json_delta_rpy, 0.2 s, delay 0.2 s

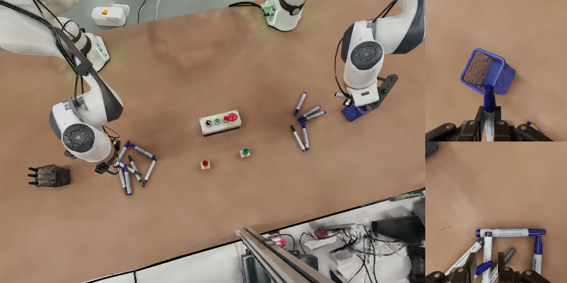R 570 -436 113, -10 -19 -98, -80 59 -3, 29. L 574 557 174, 3 49 -87, 63 -68 -36, 15. Camera 827 -93 951, -26 7 -96, 24 97 0

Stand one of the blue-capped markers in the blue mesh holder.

{"right": {"position": {"x": -4.2, "y": 24.5, "z": -4.6}, "rotation": {"roll": 2.1, "pitch": -1.6, "yaw": -1.3}}, "left": {"position": {"x": 4.0, "y": 18.6, "z": 8.5}, "rotation": {"roll": -0.2, "pitch": -5.5, "yaw": 5.2}, "grip": 0.00}}
